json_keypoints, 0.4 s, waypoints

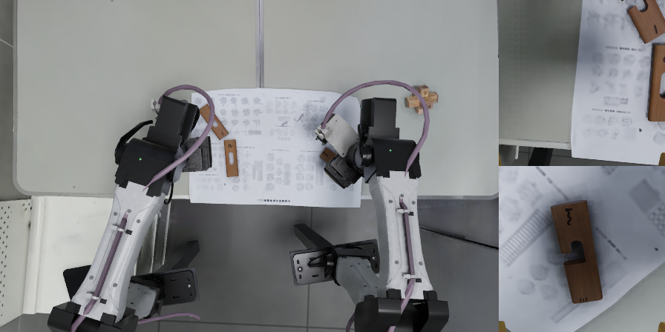R 241 -261 114, 7 4 -100, 60 -80 1, 64. L 302 82 169, 16 -2 -99, -9 -100 1, 70. Camera 217 -45 990, 4 -1 -100, -15 -99 0
{"right": {"points": [233.1, -265.6, 233.8, 215.6, -227.4, 113.8, 266.2, -294.6, 114.5]}, "left": {"points": [283.2, 84.4, 287.1, 297.9, 37.1, 168.9, 306.2, 127.1, 168.4]}}

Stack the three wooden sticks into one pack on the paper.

{"right": {"points": [235.6, -261.6, 208.4, 206.8, -232.2, 88.4, 266.1, -289.4, 88.5]}, "left": {"points": [288.9, -2.0, 209.8, 286.5, -43.6, 89.8, 290.5, 39.8, 89.8]}}
